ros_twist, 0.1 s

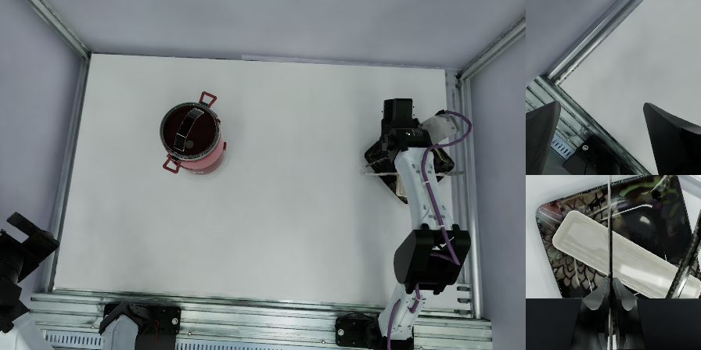R 487 -375 86, 25 -64 -73, -91 -42 6, 5. L 171 487 256, 45 45 -77, 72 -70 1, 89. Camera 197 -1 1009, 21 1 -98, 6 -100 0

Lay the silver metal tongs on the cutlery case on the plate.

right_twist: {linear: {x: 0.002, y: -0.043, z: -0.045}, angular: {x: 0.01, y: 0.00, z: -0.08}}
right_gripper: {position: 0.000}
left_twist: {linear: {x: 0.000, y: 0.000, z: 0.000}, angular: {x: 0.00, y: 0.00, z: 0.00}}
left_gripper: {position: 0.090}
